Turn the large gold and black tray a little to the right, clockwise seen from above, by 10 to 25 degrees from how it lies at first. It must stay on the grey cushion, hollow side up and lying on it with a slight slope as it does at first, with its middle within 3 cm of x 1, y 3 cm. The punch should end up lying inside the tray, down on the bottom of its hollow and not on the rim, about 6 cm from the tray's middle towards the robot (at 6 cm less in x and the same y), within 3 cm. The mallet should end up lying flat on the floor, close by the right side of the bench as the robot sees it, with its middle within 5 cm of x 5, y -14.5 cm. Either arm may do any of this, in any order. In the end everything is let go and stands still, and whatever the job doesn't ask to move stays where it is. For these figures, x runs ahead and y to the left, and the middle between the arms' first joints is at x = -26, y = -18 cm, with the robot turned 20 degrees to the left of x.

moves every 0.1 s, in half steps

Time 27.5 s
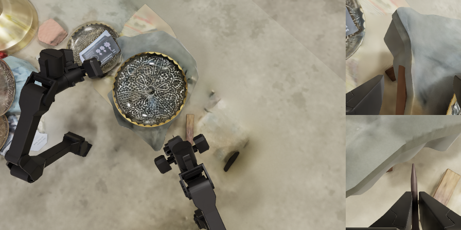C577 R502716275477576561589491545004 L431697341541564565586449496052

R445420558507516510496
R438432565507516510496
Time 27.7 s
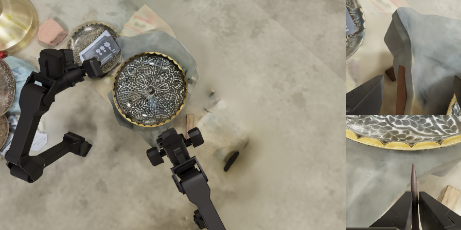C577 R496708281477574563591493541004 L431697341541564565586449496052

R435434568508518512496
R432436570508520515496
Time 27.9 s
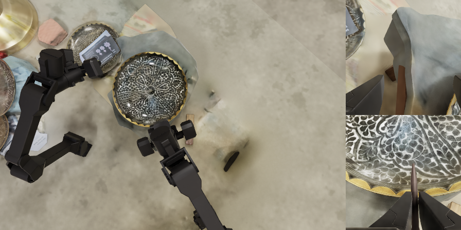C577 R490702288479571567594496534004 L431697341541564565586449496052

R433438572508520515496
R460464542505512509496
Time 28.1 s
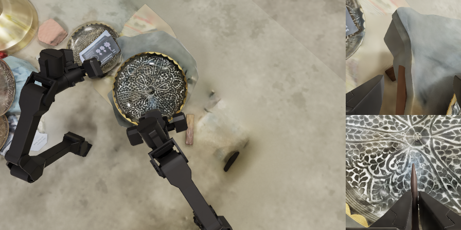C577 R483697294480569570596500528004 L431697341541564565586449496052

R488490514
hold
